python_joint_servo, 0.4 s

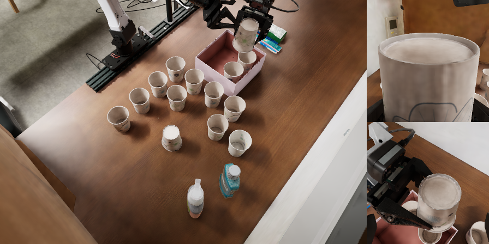R joints 14 75 75 -35 -23 -17, 363 -97 334, 63 56 -54, 67 -74 2, 92. L joints -23 111 62 46 53 -1, 407 -68 251, 25 -97 -2, -97 -25 6, 66. Camera 665 -661 871, -30 35 -89, 76 65 0
right.servo_j([0.236, 1.313, 1.311, -0.606, -0.408, -0.294])
right.gripper.move(0.092)
left.servo_j([-0.398, 1.935, 1.090, 0.808, 0.925, -0.019])
left.gripper.move(0.066)

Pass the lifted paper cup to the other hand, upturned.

right.servo_j([0.402, 1.093, 0.911, -0.227, -0.038, -0.038])
left.servo_j([-0.394, 1.944, 1.095, 0.820, 0.946, -0.978])
left.gripper.move(0.061)
